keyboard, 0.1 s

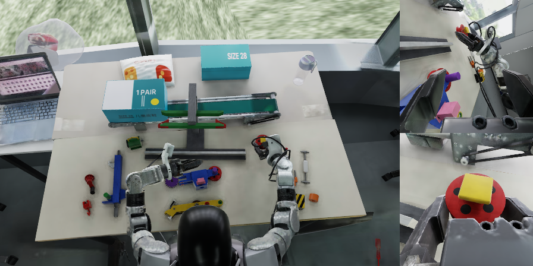R 227 1026 464, -27 50 82, 95 1 31, 54. L -25 929 351, 91 22 35, 34 -87 -36, 67. Camera 1063, -1 90 45, 100 2 0

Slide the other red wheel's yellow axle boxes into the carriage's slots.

R> a12 r2 s6 i1 q3 x40
